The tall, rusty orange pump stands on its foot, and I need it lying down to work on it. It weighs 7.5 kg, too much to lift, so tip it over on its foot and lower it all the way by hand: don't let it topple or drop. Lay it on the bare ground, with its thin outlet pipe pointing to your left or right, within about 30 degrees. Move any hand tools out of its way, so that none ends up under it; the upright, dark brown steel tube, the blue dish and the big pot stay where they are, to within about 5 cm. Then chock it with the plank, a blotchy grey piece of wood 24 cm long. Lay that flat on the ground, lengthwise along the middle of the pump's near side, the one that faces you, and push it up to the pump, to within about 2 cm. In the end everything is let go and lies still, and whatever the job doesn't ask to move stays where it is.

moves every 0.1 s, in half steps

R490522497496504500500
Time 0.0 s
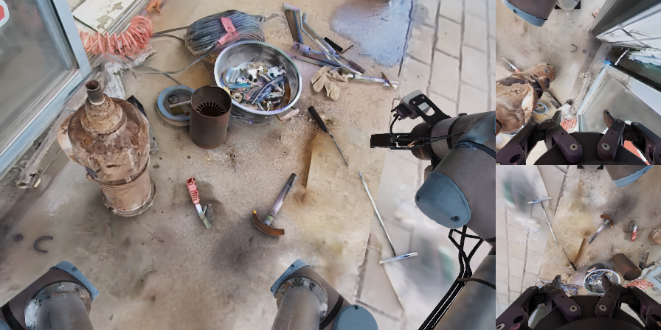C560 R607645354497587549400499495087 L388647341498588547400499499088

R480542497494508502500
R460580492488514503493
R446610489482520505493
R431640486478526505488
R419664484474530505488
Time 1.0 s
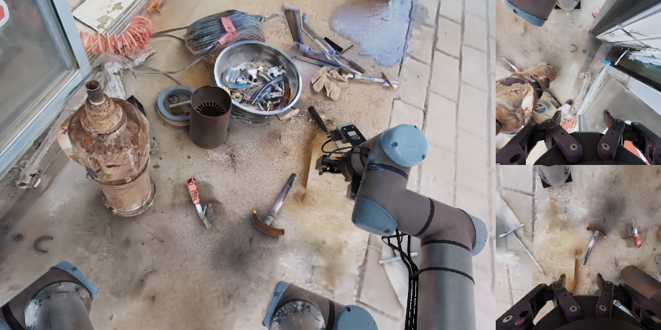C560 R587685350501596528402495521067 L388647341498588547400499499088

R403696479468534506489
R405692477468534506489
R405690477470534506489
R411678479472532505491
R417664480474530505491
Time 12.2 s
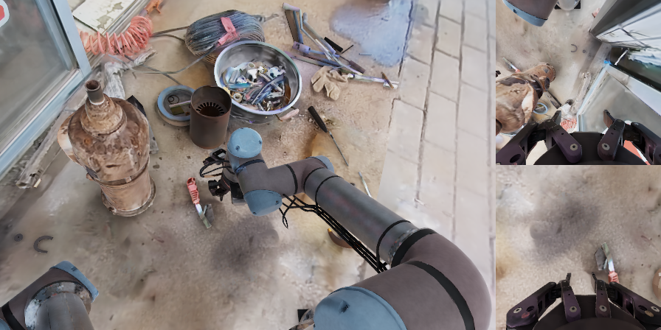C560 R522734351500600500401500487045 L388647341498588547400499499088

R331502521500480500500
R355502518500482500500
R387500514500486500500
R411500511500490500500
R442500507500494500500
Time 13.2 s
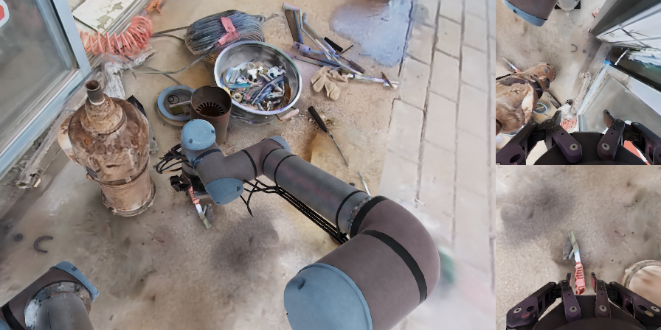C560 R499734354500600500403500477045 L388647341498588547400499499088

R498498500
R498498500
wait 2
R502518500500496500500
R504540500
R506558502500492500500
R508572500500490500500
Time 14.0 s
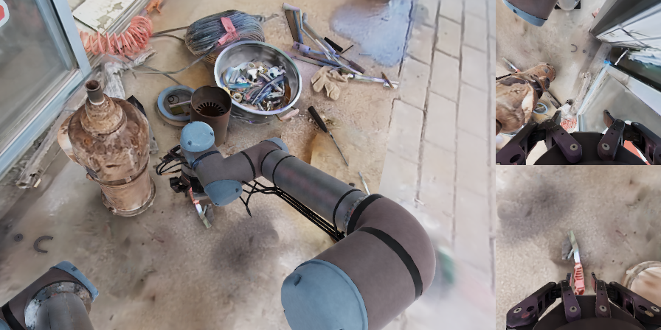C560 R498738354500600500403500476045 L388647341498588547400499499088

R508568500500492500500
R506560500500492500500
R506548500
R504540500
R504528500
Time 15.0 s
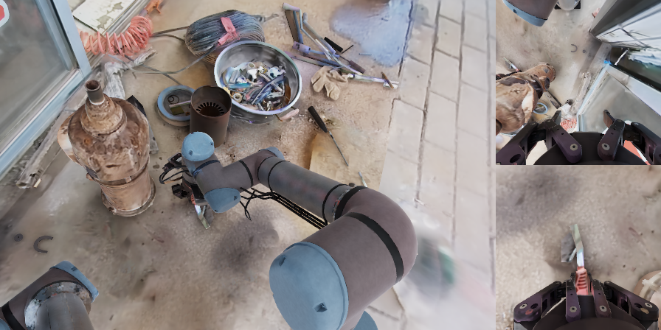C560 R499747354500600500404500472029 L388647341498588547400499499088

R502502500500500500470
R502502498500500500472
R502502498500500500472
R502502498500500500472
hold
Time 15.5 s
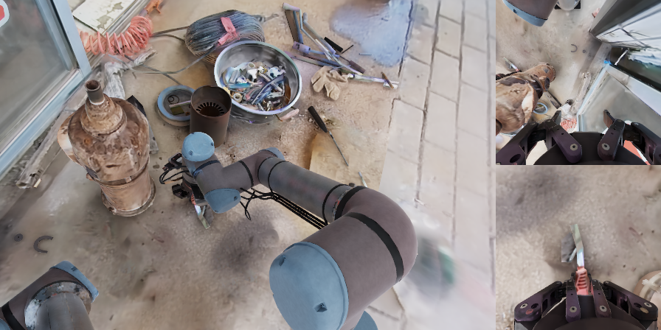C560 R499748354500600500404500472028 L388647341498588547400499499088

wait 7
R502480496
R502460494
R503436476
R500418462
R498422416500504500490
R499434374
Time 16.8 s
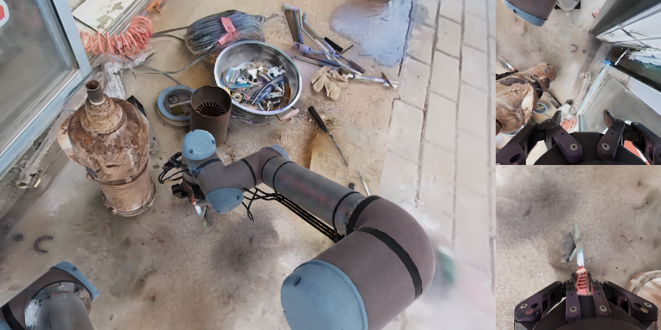C560 R499739349500600500404500472028 L388647341498588547400499499088

R500452338500506500490
R500464314500506500490
R500472302500506500490
R501476296500506500490
R502492316
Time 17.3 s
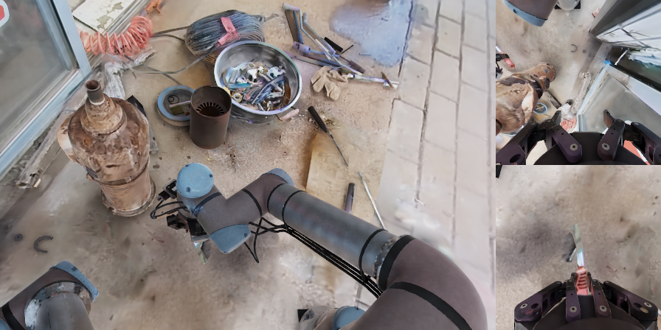C560 R499734322500600500403500475028 L388647341498588547400499499088

R502508338500504500490
R502536384
R502560422
R500568456
R501570476
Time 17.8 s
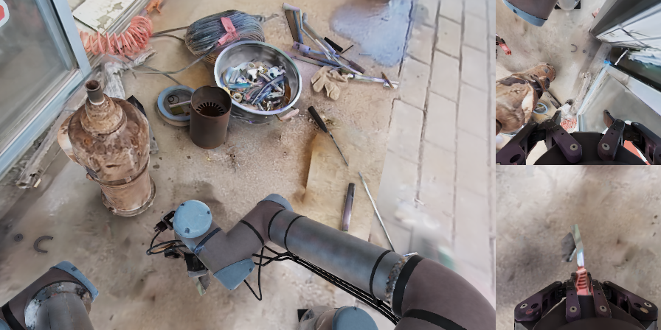C560 R499739306500600500403500477028 L388647341498588547400499499088

R501562488
R500552494
R500536496500502500520
R500524498500502500520
R500512498500500500520
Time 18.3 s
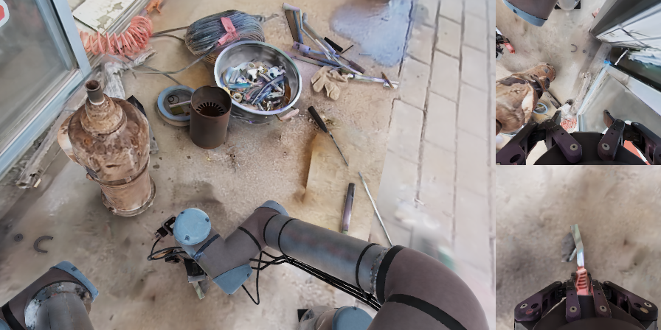C560 R499746305500600500403500477031 L388647341498588547400499499088

R500506498500500500520
R500502498500500500513
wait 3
R500476500
R500452500
R498412502502500500500
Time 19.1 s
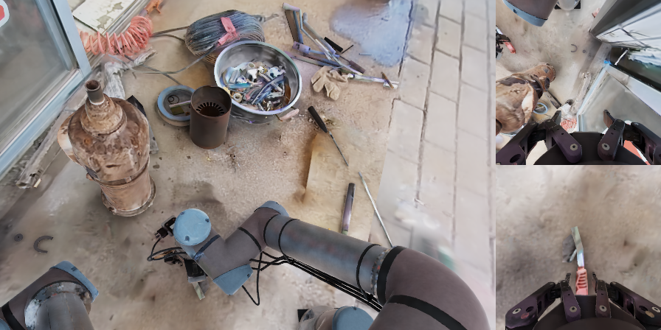C560 R499745304500600499403500477047 L388647341498588547400499499088

R494376506504502500500
R487342509512504501500
R481316515520506501500
R471302523532510502506
R460292528542512502506
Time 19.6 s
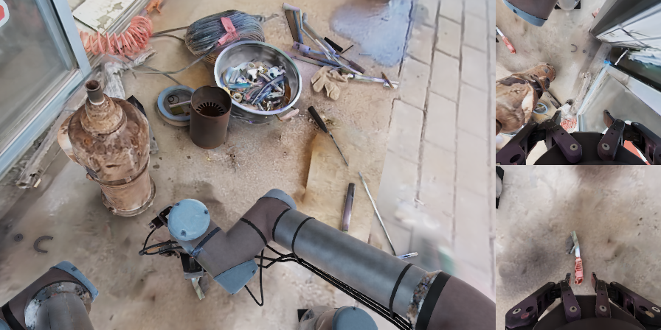C560 R497722306500600507402501480047 L388647341498588547400499499088

R452290534550516503510
R446288537554518503510
R444288541558518503509
R442288541560520503508
R440286543562520503508
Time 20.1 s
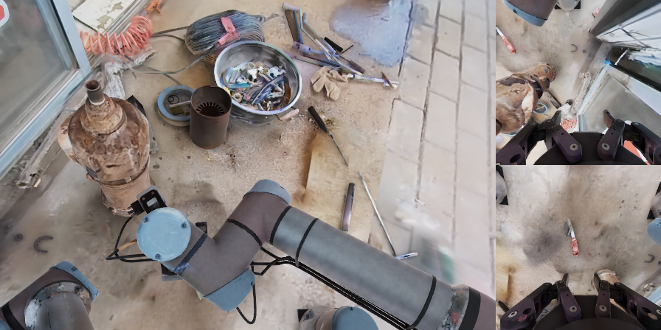C560 R489692312501594534401505489059 L388647341498588547400499499088

R438286543562520503508
R434290545560520503508
R429292546558518503508
R423296548556518503505
R417298552554518503500
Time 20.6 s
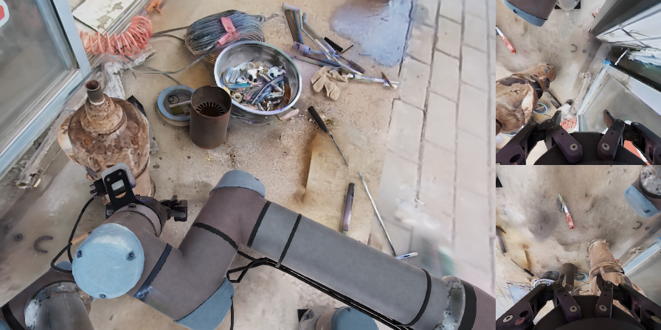C560 R479661319505579561400505501069 L388647341498588547400499499088

R409304555552516503500
R403308557550516503500
R399316559546514502500
R395322561544514502500
R397346561538512502500
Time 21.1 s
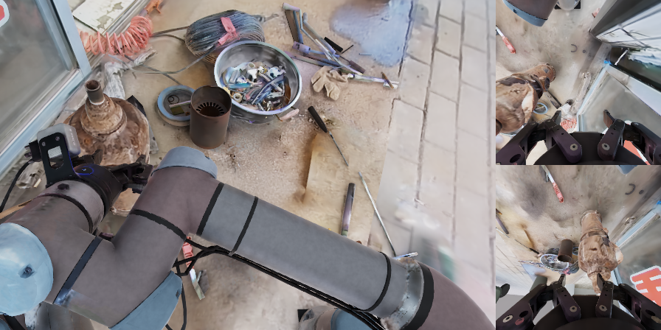C560 R464633327510562578401503510069 L388647341498588547400499499088

R399370563534510502500
R407402559526508501500
R413426558522508501500
R429450548516506501500
R442466541512504501500
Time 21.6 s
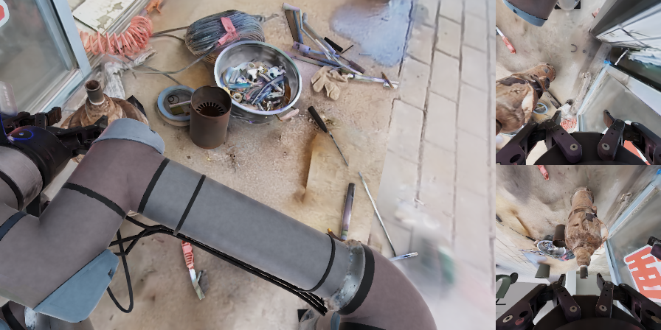C560 R451619335512551585401501514069 L388647341498588547400499499088

R462480528508502500500
R477488519
R489492511
R496494508
R498496504
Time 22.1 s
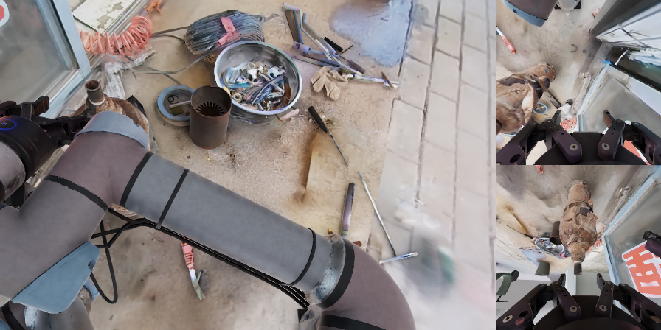C560 R447617338513548587401500515069 L388647341498588547400499499088

R500496502
hold
hold
hold
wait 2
R505512516504502498494
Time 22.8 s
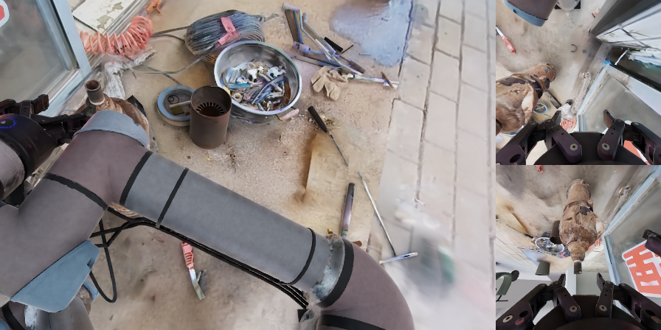C560 R447616339513548587401500515069 L388647341498588547400499499088

R510522533508504498494
R515534551512506499486
R521542563514506497486
R521542567512506499489
R519540565510504499489
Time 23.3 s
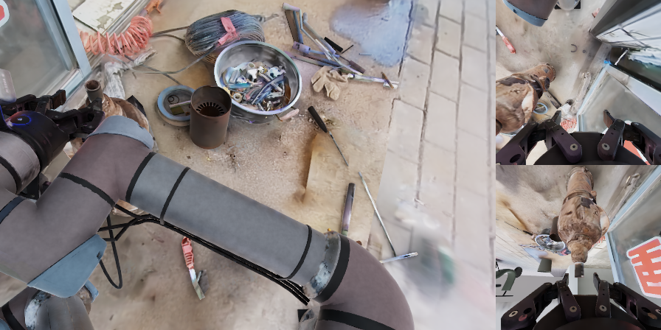C560 R449621346516543589402500518056 L388647341498588547400499499088

R517536563508504498495
R515534561504502498495
R511528555
R510524547
R506518532
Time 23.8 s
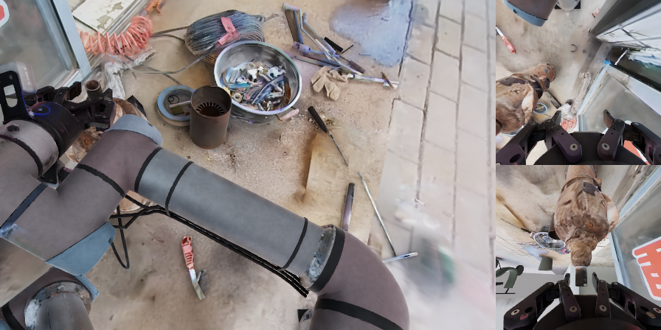C560 R451625355517541590402500519051 L388647341498588547400499499088

R503512520
R501508510500500500460
R500506506500500500460
R500504502500500500460
R500504502
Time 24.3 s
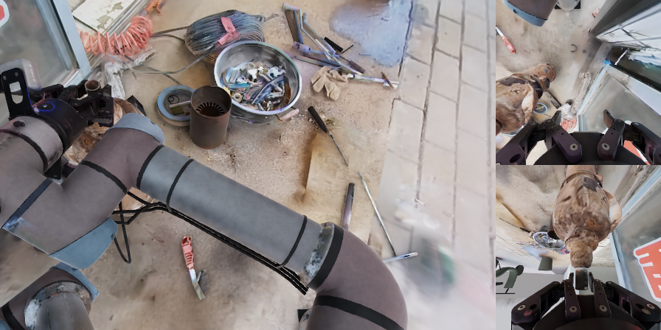C560 R451626357517541590402500519031 L388647341498588547400499499088

R500504500500500500465
R500502500500500500472
R500502500500500500472
R500502500500500500472
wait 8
R508502502498500502490
R518500505498500504490
R536498508498500508490
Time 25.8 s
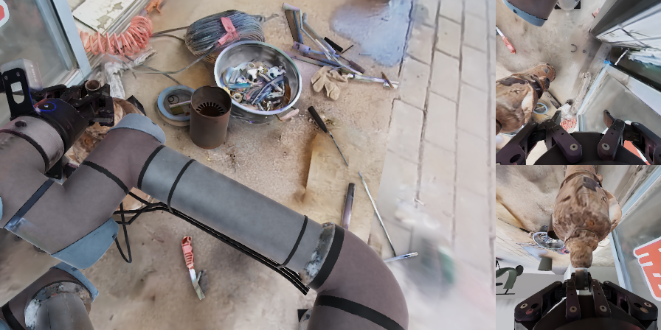C560 R452626357517541590402499519027 L388647341498588547400499499088

R551498513497500512490
R571496518495500516490
R587496523495500520490
R605498528493500524490
R621500530493500528490
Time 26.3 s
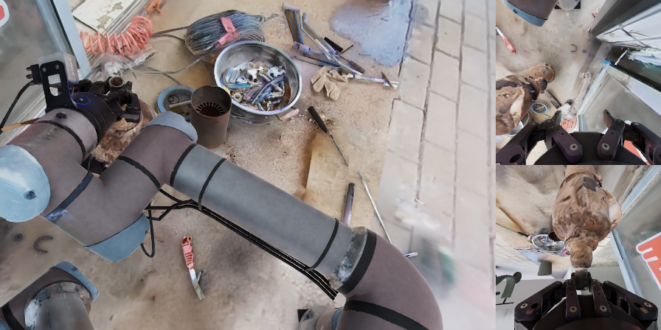C560 R461625359514544589402492519027 L388647341498588547400499499088

R636506535490500532490
R648510538490500534490
R656516538490500536490
R660522538490500538490
R662530539490500538490
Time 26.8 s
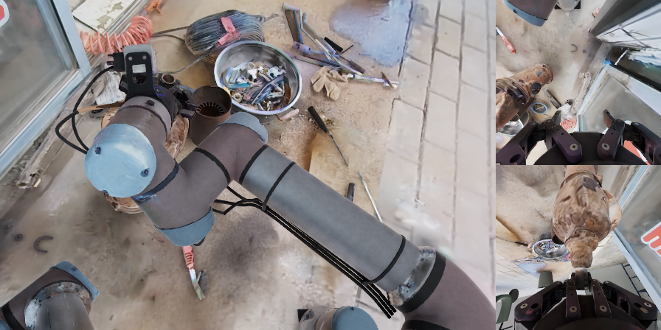C560 R485627366505550586405475520027 L388647341498588547400499499088

R662536539490500538490
R660542538490500538490
R658548538490498538490
R656556536490498538490
R654560536492498540490
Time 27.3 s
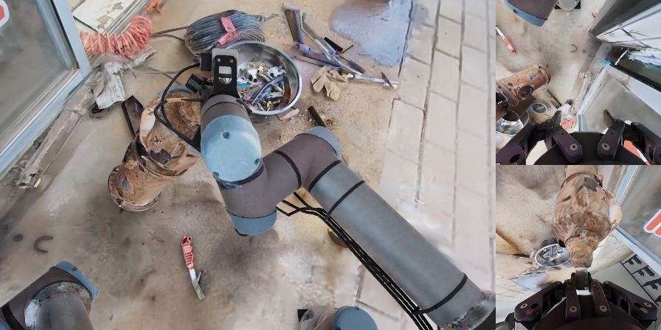C560 R509634372495555583412458522027 L388647341498588547400499499088

R650568534492500540490
R646572534492500540490
R643578531492500540490
R639582531492500540490
R635588531492498540490
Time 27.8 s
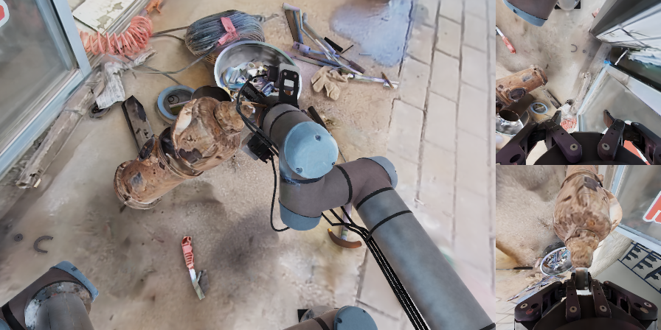C560 R531646378484557580422443525027 L388647341498588547400499499088

R633592529492498540490
R627598529492498540490
R623602528492500540490
R617606526492500540490
R613610526492500540490
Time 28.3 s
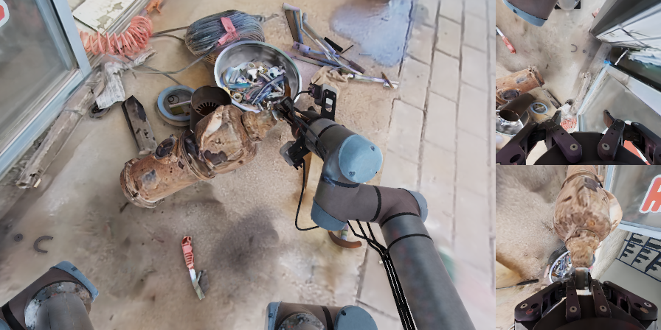C560 R551662383472557577435430529027 L388647341498588547400499499088

R607614526494500540490
R605620526494500540490
R599622525494500538490
R593626523494500538490
R585624520494500538490
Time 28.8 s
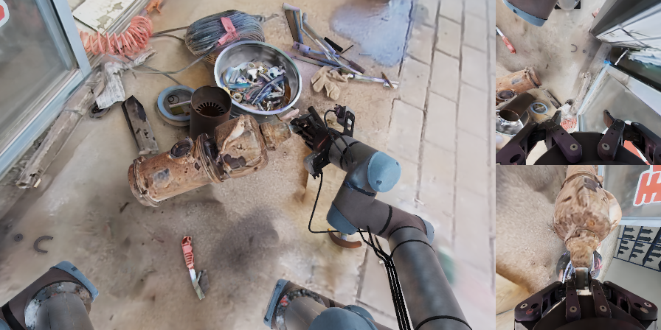C560 R565680387462555574449421533027 L388647341498588547400499499088

R579624520494500536490
R571618518496500536490
R563612517496500534490
R557606515496500532490
R549600515496500530490
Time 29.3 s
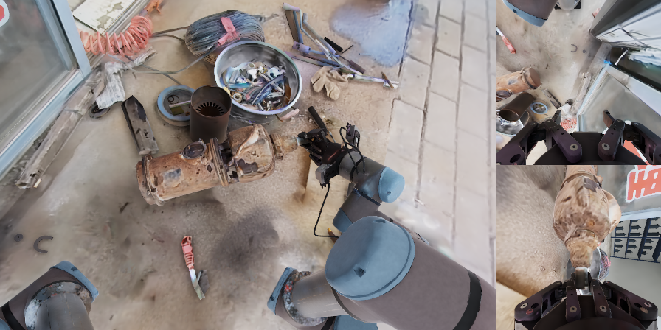C560 R577702389451550572466414537027 L388647341498588547400499499088

R543594512497500526490
R539588512497500524490
R534582510497500522490
R530576510499500522490
R526570509499500520490
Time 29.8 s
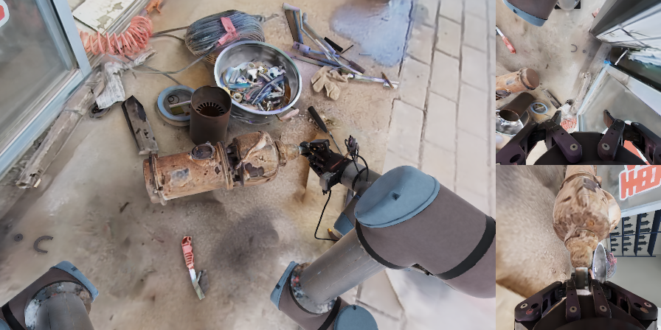C560 R582716391445545570478411540027 L388647341498588547400499499088

R522564509499500518490
R518554507499500516490
R516548507499500514490
R512538507499500512490
R512532507501500510490
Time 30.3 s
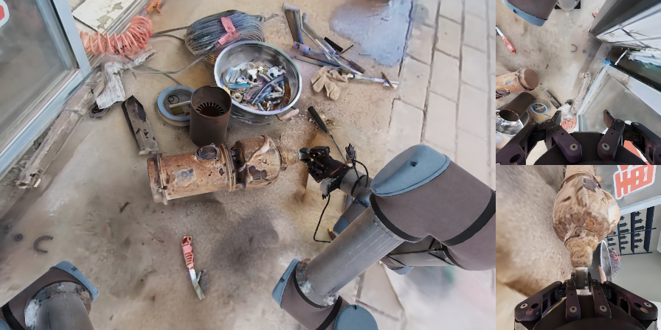C560 R585726391442542570485410542027 L388647341498588547400499499088

R508520506502500506490
R506510506
R504500504
R504496504
R502492504
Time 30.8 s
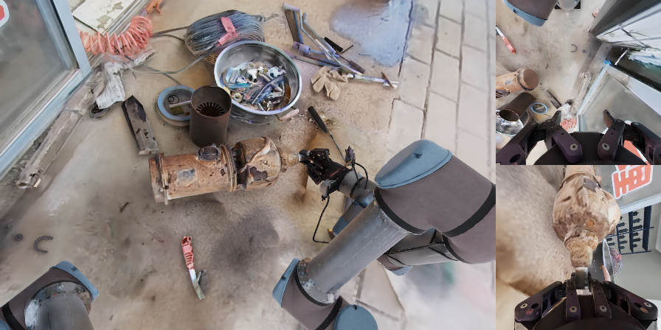C560 R585729391441541569488410543027 L388647341498588547400499499088

R502492504
R502492504
R502492504
R502492504
R504494504
R504496504
R504498504502498502490
R504498504
R504498504
R504498504
R504498506
